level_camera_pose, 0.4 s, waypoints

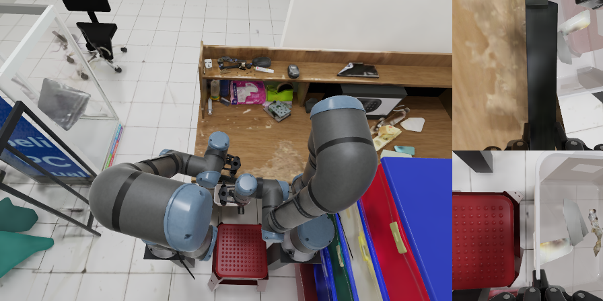R 85 1087 365, 0 100 10, 2 -10 99, 3. L -34 1007 476, -8 100 4, -25 2 -97, 27. Camera 1034, 2 86 52, 100 -2 0
R521772341500600510502490599003 L492752369492600504475502403027

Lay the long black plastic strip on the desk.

R521772337500600510502490599000 L489751372493600504475502403000
